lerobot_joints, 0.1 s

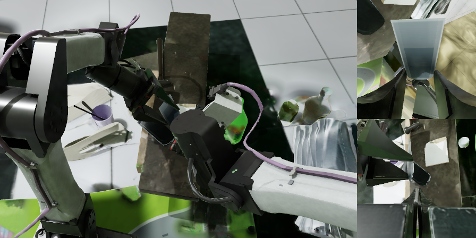R joints 63 80 38 11 37 50, 247 67 131, 85 33 -41, 11 -88 -46, 0. L joints 5 99 62 -45 46 -37, 297 116 109, 14 -71 -68, 57 -50 65, 41. Camera -120 0 701, 56 12 -82, 21 -98 0
{"right_j1.pos": 62.6, "right_j2.pos": 79.9, "right_j3.pos": 37.8, "right_j4.pos": 11.1, "right_j5.pos": 37.0, "right_j6.pos": 50.4, "right_grip.pos": 0, "left_j1.pos": 4.7, "left_j2.pos": 99.0, "left_j3.pos": 61.8, "left_j4.pos": -45.5, "left_j5.pos": 46.3, "left_j6.pos": -37.4, "left_grip.pos": 47}

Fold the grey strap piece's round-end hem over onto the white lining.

{"right_j1.pos": 60.8, "right_j2.pos": 83.2, "right_j3.pos": 40.3, "right_j4.pos": 15.5, "right_j5.pos": 34.8, "right_j6.pos": 48.5, "right_grip.pos": 0, "left_j1.pos": 5.8, "left_j2.pos": 103.3, "left_j3.pos": 63.9, "left_j4.pos": -44.1, "left_j5.pos": 54.5, "left_j6.pos": -34.0, "left_grip.pos": 34}
